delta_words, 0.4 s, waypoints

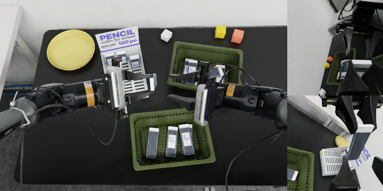R 54 598 296, -89 30 34, 8 -62 78, 46. L -10 565 289, 93 25 26, 7 58 -81, 31. Camera 847, -3 91 42, 100 4 0

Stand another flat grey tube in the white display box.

R right 14 down 52 near 37 tipaway 21 ccw 2 tipright 33 open 29 L left 34 up 19 away 31 tipnear 2 ccw 28 tipright 13 close 11
